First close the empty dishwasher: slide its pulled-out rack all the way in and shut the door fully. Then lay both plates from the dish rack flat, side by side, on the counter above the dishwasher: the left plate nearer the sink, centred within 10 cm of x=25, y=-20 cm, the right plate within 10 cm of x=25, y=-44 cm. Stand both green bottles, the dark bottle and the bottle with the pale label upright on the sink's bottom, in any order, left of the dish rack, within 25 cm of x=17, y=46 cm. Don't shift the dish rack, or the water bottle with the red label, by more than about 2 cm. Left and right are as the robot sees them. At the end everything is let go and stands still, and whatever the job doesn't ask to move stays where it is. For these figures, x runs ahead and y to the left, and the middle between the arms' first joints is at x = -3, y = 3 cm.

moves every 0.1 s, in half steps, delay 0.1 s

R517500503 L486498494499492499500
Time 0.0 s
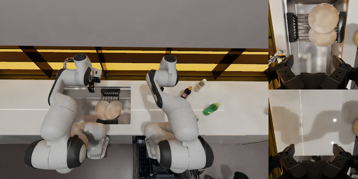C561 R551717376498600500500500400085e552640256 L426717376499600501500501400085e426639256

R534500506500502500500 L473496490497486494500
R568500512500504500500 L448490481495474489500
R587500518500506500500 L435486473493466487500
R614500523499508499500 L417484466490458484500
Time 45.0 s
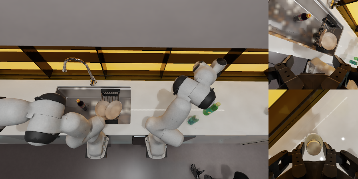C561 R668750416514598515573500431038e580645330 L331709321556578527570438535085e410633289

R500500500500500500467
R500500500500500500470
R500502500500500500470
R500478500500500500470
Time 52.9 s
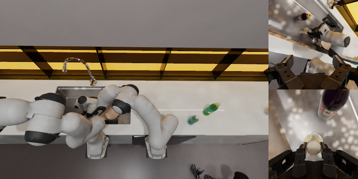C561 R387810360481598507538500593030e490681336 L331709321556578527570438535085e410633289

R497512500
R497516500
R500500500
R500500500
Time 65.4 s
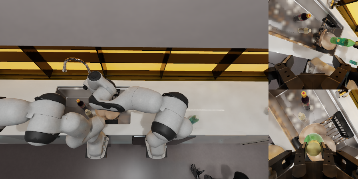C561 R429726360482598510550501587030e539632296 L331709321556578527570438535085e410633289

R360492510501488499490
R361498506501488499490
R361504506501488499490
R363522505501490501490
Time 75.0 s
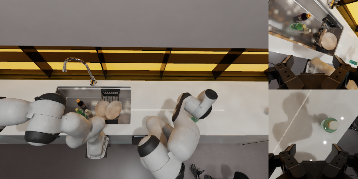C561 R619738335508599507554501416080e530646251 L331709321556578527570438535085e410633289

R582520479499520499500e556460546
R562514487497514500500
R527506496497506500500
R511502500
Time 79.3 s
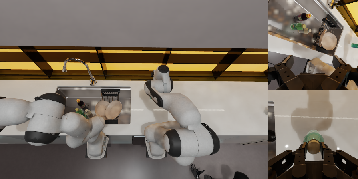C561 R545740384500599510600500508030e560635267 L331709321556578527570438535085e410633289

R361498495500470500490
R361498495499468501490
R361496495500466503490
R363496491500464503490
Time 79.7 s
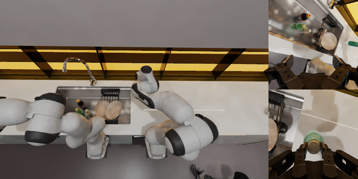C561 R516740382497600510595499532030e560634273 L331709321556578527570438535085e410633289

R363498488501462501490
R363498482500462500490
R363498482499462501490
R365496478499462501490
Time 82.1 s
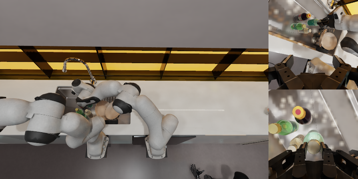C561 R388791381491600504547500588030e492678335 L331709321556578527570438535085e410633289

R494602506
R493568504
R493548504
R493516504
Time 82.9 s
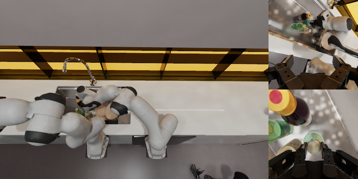C561 R387813382491599505547500588030e487692338 L331709321556578527570438535085e410633289

hold
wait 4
R500506500
R500512500
R500512500
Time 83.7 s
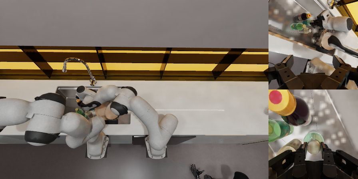C561 R387813382491599505547500588030e487692338 L331709321556578527570438535085e410633289

R497512500
R497512500
R499512501
R499514501
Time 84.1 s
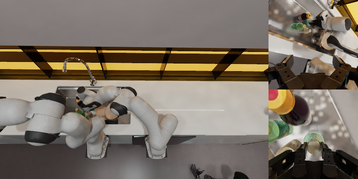C561 R387815382491599505547500588030e486694338 L331709321556578527570438535085e410633289

R499512501
R497510500
R499512501
R500516500
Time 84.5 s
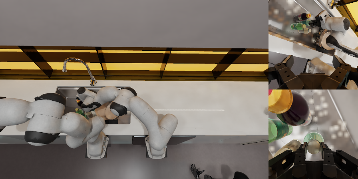C561 R387817382491599505547500588030e486695338 L331709321556578527570438535085e410633289

R500518500
R500500500
hold
hold
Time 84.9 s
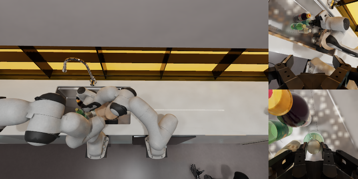C561 R387817382490599505547500588030e486696338 L331709321556578527570438535085e410633289

hold
R501500499500500500522
R501500499500500500522
R500500500500500500522
R500502500500500500515
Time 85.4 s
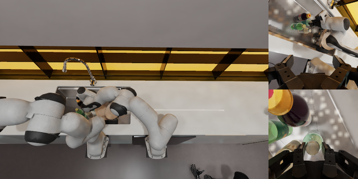C561 R387817382491599505547500588042e486695338 L331709321556578527570438535085e410633289

R503482500500500500506
R504462501
R507424502
R511404500
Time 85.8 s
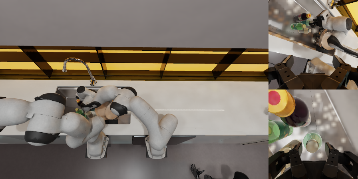C561 R387811382490599506547499588052e487691337 L331709321556578527570438535085e410633289

R513382499
R516372499
R527370499
R537372501
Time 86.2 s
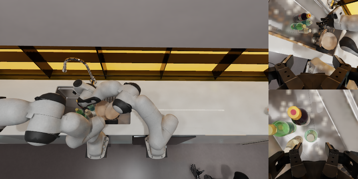C561 R389786383490599506548499588052e494675335 L331709321556578527570438535085e410633289

R559386504489514503505
R578396506480530505505
R607424502474536505508
R620444492474538505500
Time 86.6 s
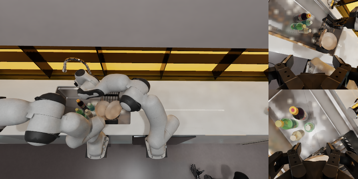C561 R402763385489599499560508580057e506657332 L331709321556578527570438535085e410633289

R628474477477534505500
R628486471481530507500
R629502464483528505500
R629508464483528505500
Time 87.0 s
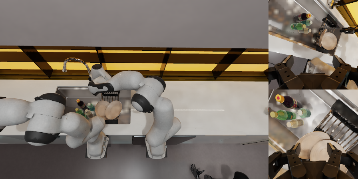C561 R429757382484598487578521560060e523643325 L331709321556578527570438535085e410633289

R626516467481528507500
R625520468483530508500
R622536471481532507500
R619546471481532507500
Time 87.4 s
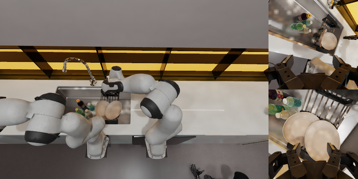C561 R456761375477595478588530537060e534636316 L331709321556578527570438535085e410633289

R599558479481528507500
R585560485486526505500
R555548491490518504500
R538540494493512504500
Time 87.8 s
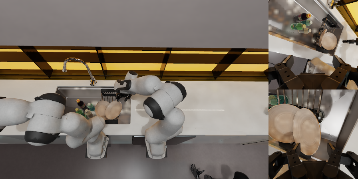C561 R477772371469591472592536514060e539635314 L331709321556578527570438535085e410633289

R513518499497506503500
R501504501
R494496500
R496498499
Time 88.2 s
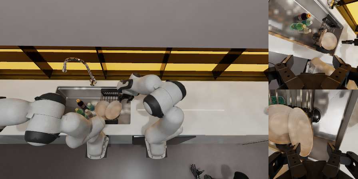C561 R480776371467590471592537510060e539635316 L331709321556578527570438535085e410633289

hold
hold
R493514496500500503493
R487530493501500504493
R482548490503500503485
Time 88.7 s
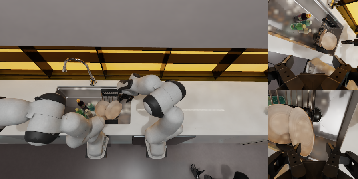C561 R479777370466590471592538510055e538636317 L331709321556578527570438535085e410633289

R479552487503500503490
R478548488501500501484
R480544491501500501491
R482540493501500501486
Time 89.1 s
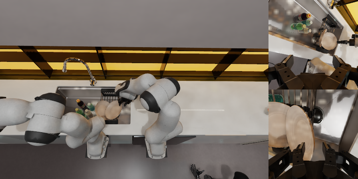C561 R476787367465589472592539510037e534639324 L331709321556578527570438535085e410633289

R482536490501500501493
R492520494500500500493
R494506500
R500496503500500500475
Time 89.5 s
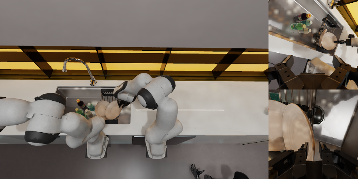C561 R473793366465589473591539510025e531642329 L331709321556578527570438535085e410633289

R500498500500500500476
R501498499500500500480
R500498500500500500489
R500498500500500500494
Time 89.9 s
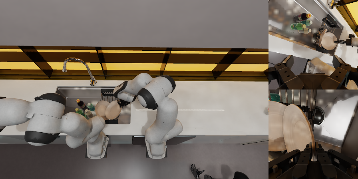C561 R473793366465589473591539510006e531642329 L331709321556578527570438535085e410633289

R500500500500500500494
R500500500500500500494
hold
R500478500
R500458500
R500424500
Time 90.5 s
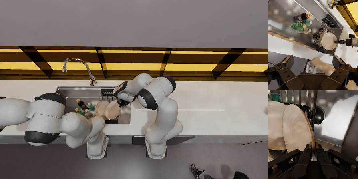C561 R473791366464589473591539510006e532641326 L331709321556578527570438535085e410633289

R501410499
R507400502
R510400504
R538412519501504501494
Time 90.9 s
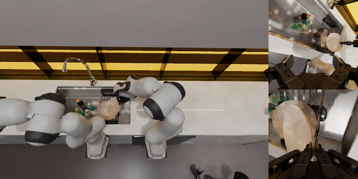C561 R473772366464589473591540510006e539634311 L331709321556578527570438535085e410633289

R560424531501508504494
R598454547504514507494
R612474556507516510494
R621488559507518510494
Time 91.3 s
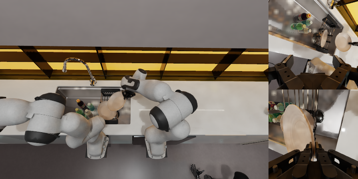C561 R488758374459589478590543504006e546631299 L331709321556578527570438535085e410633289

R616486557505518511494
R617486549508518511494
R624490539508518511494
R628496521508518511494
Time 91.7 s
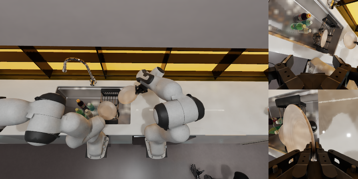C561 R513756385450586489587549494006e551631296 L331709321556578527570438535085e410633289

R630496514508518511494
R630500499508518511494
R630502491508516511494
R629506478507516510494
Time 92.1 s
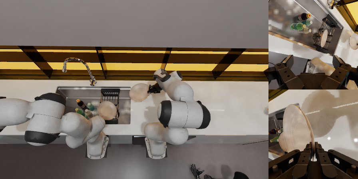C561 R540756386443582501581557485006e555631294 L331709321556578527570438535085e410633289

R628508474506516509494
R626512467506514509494
R628512465506514509494
R628512463507514510494
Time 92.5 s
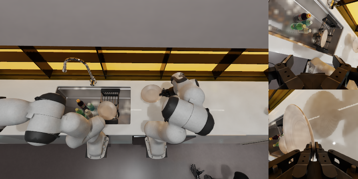C561 R567758380438578512575563478006e560631294 L331709321556578527570438535085e410633289

R627512461507516510494
R627512461507516510494
R625512463507516507494
R627514464507516510494
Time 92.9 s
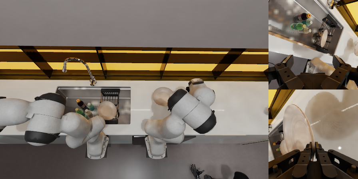C561 R593760371436573524567569472006e566633301 L331709321556578527570438535085e410633289

R625518463507516510494
R612544458507514510494
R601566455508514509494
R562588457506508506494
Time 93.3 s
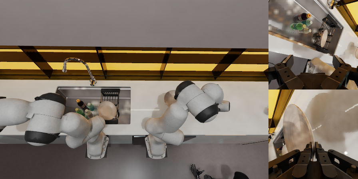C561 R617766362434567534559574468006e577639315 L331709321556578527570438535085e410633289

R539592462
R512572480
R509556489
R506526494
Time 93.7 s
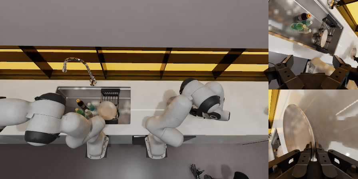C561 R623783354434565537557576468006e589649328 L331709321556578527570438535085e410633289

R506508500
R504498504
hold
hold
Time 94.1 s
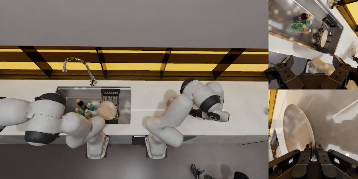C561 R624785354434565537557576468006e590650329 L331709321556578527570438535085e410633289

hold
R501508501
R501514501
R500516500
R501514501
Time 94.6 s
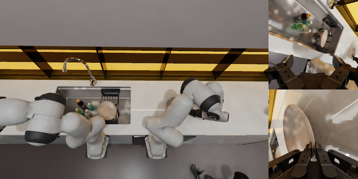C561 R624786354434565537557576468006e591651330 L331709321556578527570438535085e410633289

R503514500
R503514500
R503514500
R500500500
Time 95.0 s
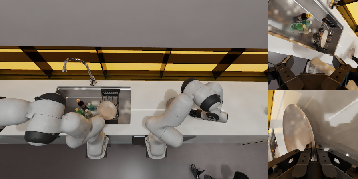C561 R624789354434565537556576468006e592652331 L331709321556578527570438535085e410633289

hold
hold
hold
hold
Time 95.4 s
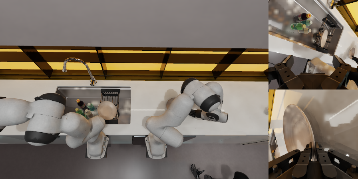C561 R624788354434565537557576468006e592652331 L331709321556578527570438535085e410633289

R499502499499500501514
R501502499500500500510
R501502499500500500509
hold
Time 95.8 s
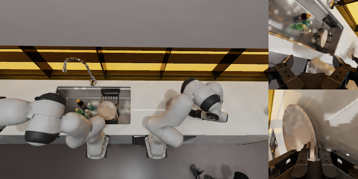C561 R624789354434565537557576468017e592652331 L331709321556578527570438535085e410633289

R513486493
R524474488
R533460482501500501505
R530458482501500501505
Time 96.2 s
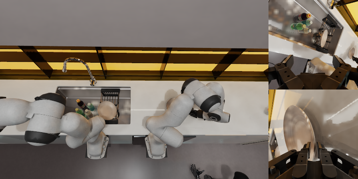C561 R627786353434565537557576468017e592651329 L331709321556578527570438535085e410633289

R517450492499498499510
R507440504496496493507
R490412521493492484519
R478396529493488479515
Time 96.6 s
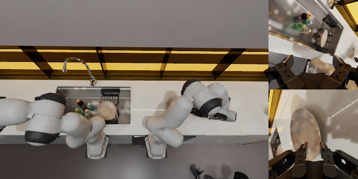C561 R631774352436568535560573468030e587646322 L331709321556578527570438535085e410633289

R440404541492486474519
R414424547491488473511
R385460548491488473506
R379478547493490476500
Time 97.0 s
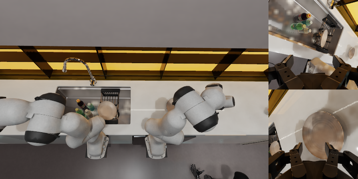C561 R621757360444579526573561471051e570633303 L331709321556578527570438535085e410633289

R379492542492492477500
R379496545492490477500
R378494546493490476500
R379494547493490476500
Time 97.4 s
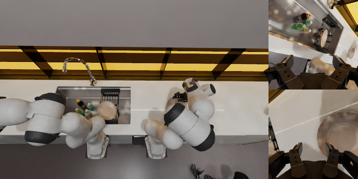C561 R592753371458589517586545475052e558632281 L331709321556578527570438535085e410633289

R380496546492490474500
R379494547492490474500
R380494546493490476505
R380494543495490477505
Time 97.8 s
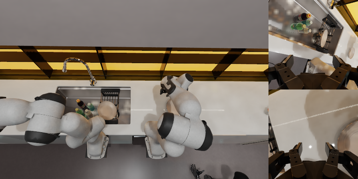C561 R566752381473596509594528481053e553632277 L331709321556578527570438535085e410633289

R381496538493490476505
R376496536492490474500
R372498526492490474500
R374500519493490476500
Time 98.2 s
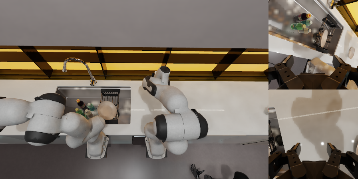C561 R540751388490599504599511489059e549632282 L331709321556578527570438535085e410633289

R374502508493494481500
R374504505496498487500
R373506495497498491500
R372508485500498492500
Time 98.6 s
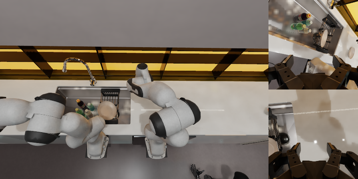C561 R513752389501600500600499493059e544631291 L331709321556578527570438535085e410633289

R373508475500498492500
R373508472500498492500
R376512467497500491500
R378514465497500491500
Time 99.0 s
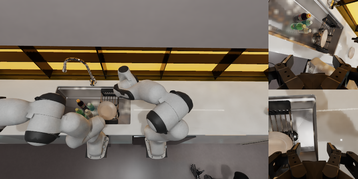C561 R486754384506600500600494495059e540632299 L331709321556578527570438535085e410633289

R379514464500498492500
R376512464500498492500
R375512462500498492500
R375512465499500493500
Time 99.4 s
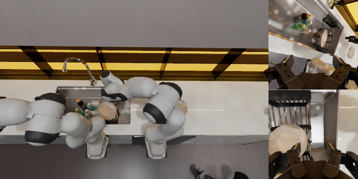C561 R460757375512599500599488497059e534635312 L331709321556578527570438535085e410633289

R376514467500500492500
R376516464500498492500
R379530464500498492500
R385542467500498492500
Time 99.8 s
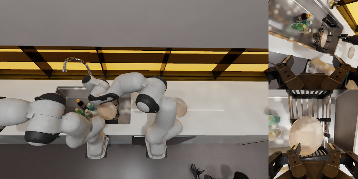C561 R434760366516599500599484499059e523644327 L331709321556578527570438535085e410633289

R403556474500500492500
R414558477500500492500
R444548488500500494500
R459536492501500496500
